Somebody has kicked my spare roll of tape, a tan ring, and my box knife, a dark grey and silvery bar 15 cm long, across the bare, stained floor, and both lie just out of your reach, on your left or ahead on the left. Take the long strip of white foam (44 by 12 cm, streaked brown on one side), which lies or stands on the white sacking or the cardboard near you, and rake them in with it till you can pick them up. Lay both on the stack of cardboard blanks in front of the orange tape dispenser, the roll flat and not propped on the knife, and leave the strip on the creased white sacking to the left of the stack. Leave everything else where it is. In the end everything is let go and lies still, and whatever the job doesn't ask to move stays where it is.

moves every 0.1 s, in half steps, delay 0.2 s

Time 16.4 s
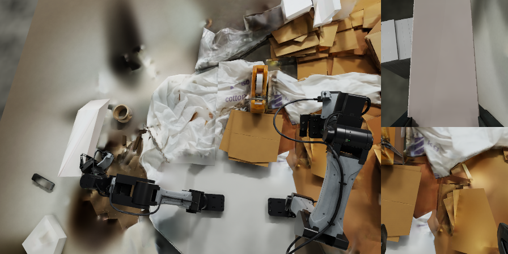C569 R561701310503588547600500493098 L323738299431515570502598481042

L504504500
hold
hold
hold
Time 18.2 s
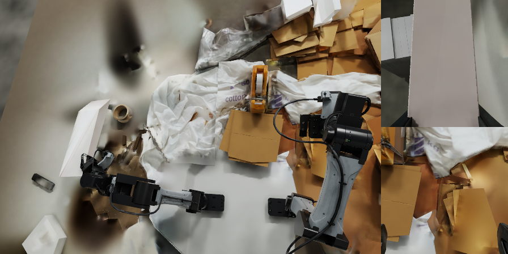C569 R561701310503588547600500493098 L322737299429516569504598481042

L424524436500474496490
L414524427500470496490
L429520438500476496490
L432516436500474498490
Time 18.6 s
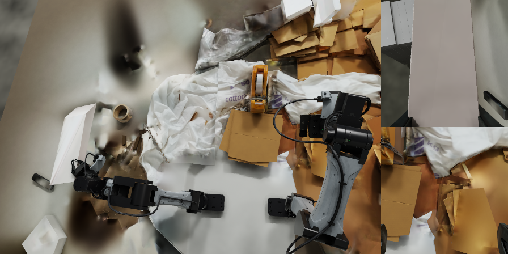C569 R561701310503588547600500493098 L313735291422514560503598481042

L430514432498474498490
L422514420498470496490
L434516431498476496490
L436514429498476498490
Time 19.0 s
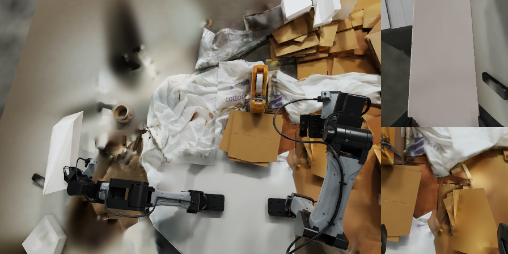C569 R561701310503588547600500493098 L304734283415515551506598481042

L434516427498476498490
L427516416496472498490
L442520427498476498490
L444518425496476498490
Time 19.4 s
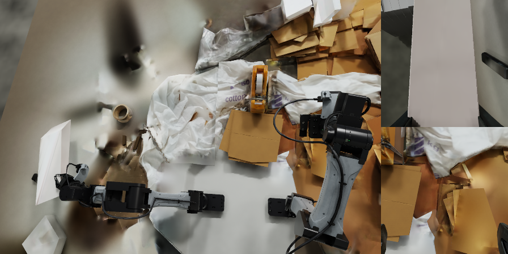C569 R561701310503588547600500493098 L295732273410516540509598480042

L442518421496476498490
L435514409496472498490
L448518423496478498490
L450520421496478498490
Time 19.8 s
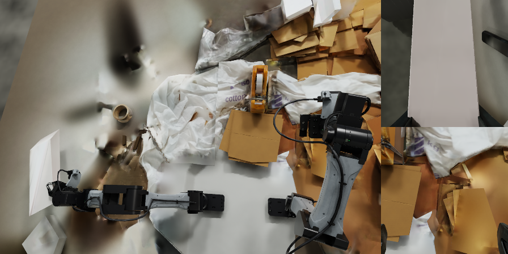C569 R561701310503588547600500493098 L289731265406516531511597480042

L447522417496476498490
L443524405494474498490
L456526418494478496490
L457532416494478496490
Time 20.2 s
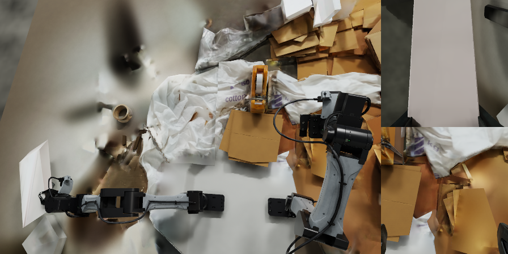C569 R561701310503588547600500493098 L283730255404517521513597480042

L455532412496478498490
L451536403496474498490
L462540418496478496490
L463544416496478496490
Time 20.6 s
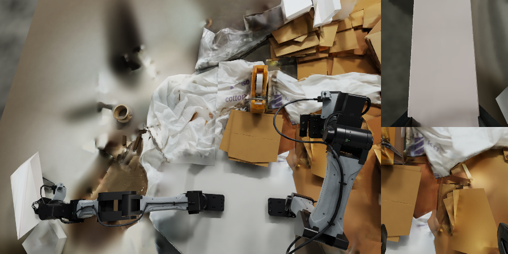C569 R561701310503588547600500493098 L277730244402517511515597480042

L461544414496478498490
L461546406496478498490
L469550414496480498490
L474554423494482494490
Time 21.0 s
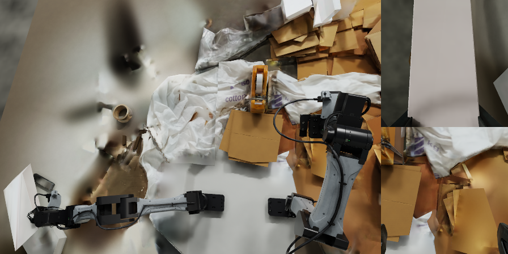C569 R561701310503588547600500493098 L272732234402518501517597481042

L476554435492484492490
L477552443492486492490
L481550447492488492490
L483548451492488492490
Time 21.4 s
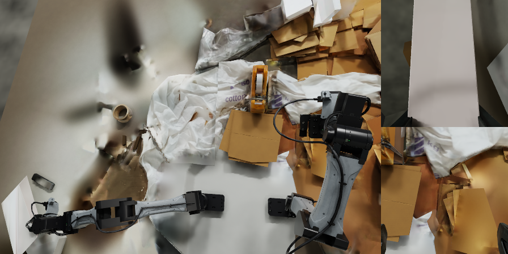C569 R561701310503588547600500493098 L269736225402520493521596481042

L488548459494492494490
L490548466496494496490
L493552472496496498490
L493552474
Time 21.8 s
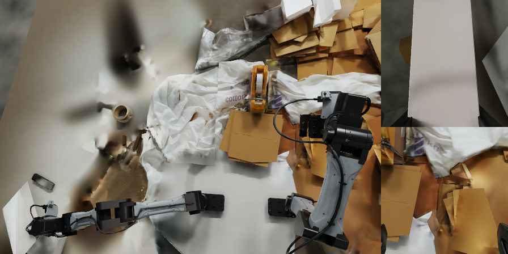C569 R561701310503588547600500493098 L268738221403522489524595479042

L493552474
L495560476498496496490
L495560476498496494490
L497558476498496494490
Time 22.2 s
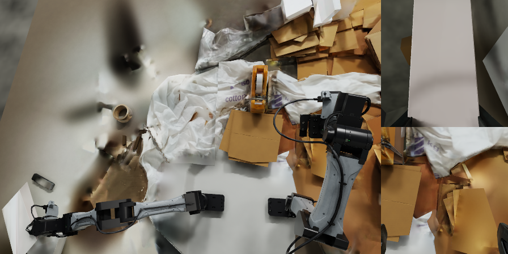C569 R561701310503588547600500493098 L267739221403521489523595479042

L497556476498496494490
L497554476498496494490
L497554476498496494490
L497554476498496494490
L497546478500496494490
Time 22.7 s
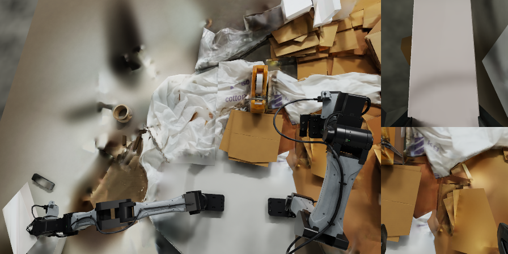C569 R561701310503588547600500493098 L267740221403521489523595478042

L497524484
L498498494
L500498496
hold
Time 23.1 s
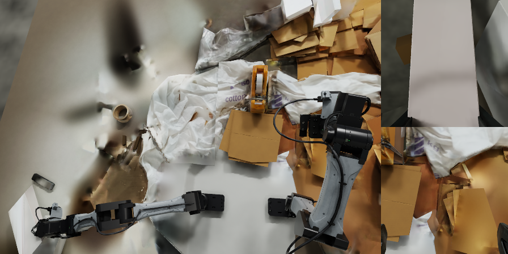C569 R561701310503588547600500493098 L267746219404523488525594479042

hold
L513502511
L527506525
L540510538502500500490
